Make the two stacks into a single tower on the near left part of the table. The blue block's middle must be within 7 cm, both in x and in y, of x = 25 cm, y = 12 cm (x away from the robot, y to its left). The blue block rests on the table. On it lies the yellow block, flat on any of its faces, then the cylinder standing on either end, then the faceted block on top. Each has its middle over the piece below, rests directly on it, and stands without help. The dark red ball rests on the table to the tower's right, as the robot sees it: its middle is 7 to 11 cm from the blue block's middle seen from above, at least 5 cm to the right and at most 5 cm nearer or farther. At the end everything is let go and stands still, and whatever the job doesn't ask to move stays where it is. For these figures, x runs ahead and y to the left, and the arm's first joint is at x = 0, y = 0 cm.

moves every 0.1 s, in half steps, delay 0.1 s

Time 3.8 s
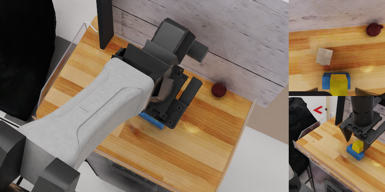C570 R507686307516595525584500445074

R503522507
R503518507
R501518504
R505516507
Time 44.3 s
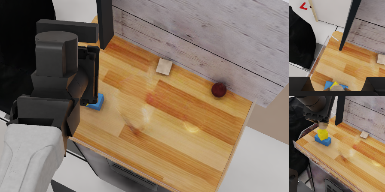C570 R474674319505573569600501492027

R498508500
R496514499500502500490
R498514498
R498516498
R498516500
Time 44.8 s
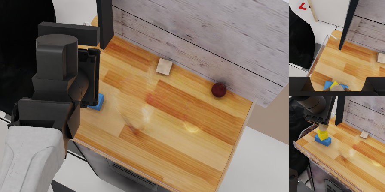C570 R474676318506572569600501491027

R496514499
R496514499
R498514502
R498512500
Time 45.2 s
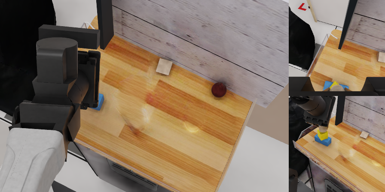C570 R474677318506572569600501490027

R498512498
R498510500
R498508500
R498508500
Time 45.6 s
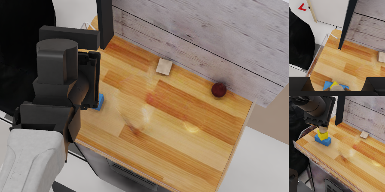C570 R474677318506572569600501490027

R498508500
R498508500
R498504500
hold
hold
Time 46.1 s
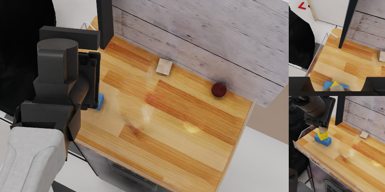C570 R474678318506573569600501491027

hold
R500500500500500500540
R500500500500500500540
R500500500500500500532
R500500500500500500510
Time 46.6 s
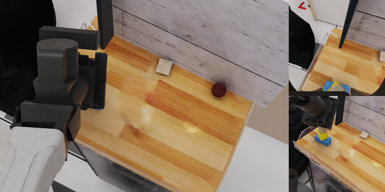C570 R474678318506573569600501491069

hold
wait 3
R499466512508500500500
R501432525519500498500
R499404514515500499500
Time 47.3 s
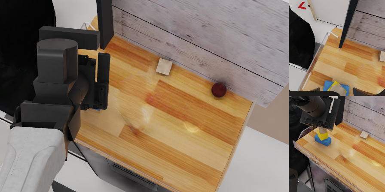C570 R473678318506573568600501491066

R501378506513500499500
R511394498511504498500
R520424492506506499500
R548462495509514498500
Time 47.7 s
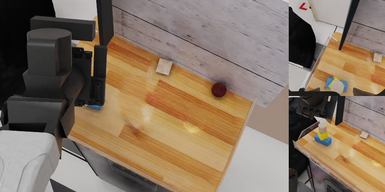C570 R474667315506574567600501491066

R574478507515520497500
R571482512519516496500
R569504503515512497494
R568520499511512498494
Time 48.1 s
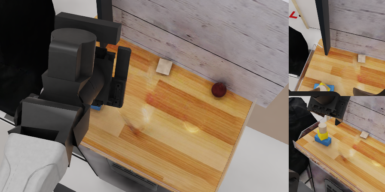C570 R485665317516569571598500478063

R576524499511514496500
R549520499507506497500
R544530504504504499500
R550536514506506499500
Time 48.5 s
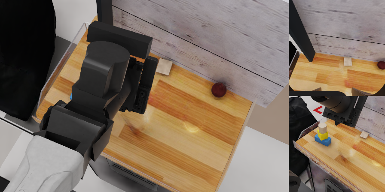C570 R497668317525563574595500468060

R562544516506510501500
R542538505
R526538512
R517532522502498500500
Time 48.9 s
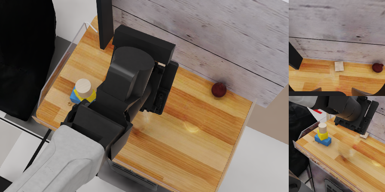C570 R505674320530560574593500462060

R517536524
R513536515
R511530513
R510520509
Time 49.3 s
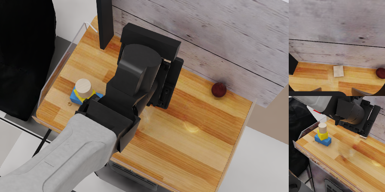C570 R508680325530560574593500462060

R508516508
R508512508
R508512508
R508510510
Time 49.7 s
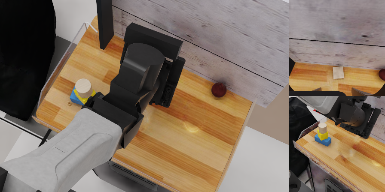C570 R508682326530560574593501462060

R508510510
R506506508
R507500506
R505496505
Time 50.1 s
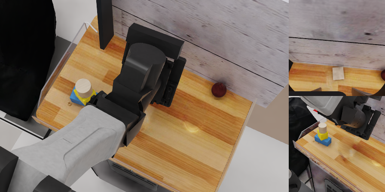C570 R509685327530561574593501462060

R505496505
R505494505
R505494505
R505494505
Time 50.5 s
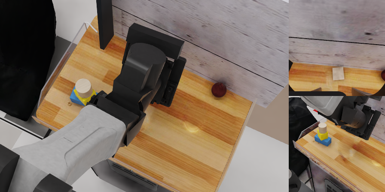C570 R509685327529561574593501462060

R505494503
R505494505
R503492505
R503492505
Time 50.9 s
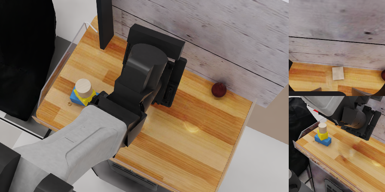C570 R509685327529561574593501463060

R503492505
R503492505
R503492505
R511502515505500497500
R517514524507498495500
R516530528507498497500
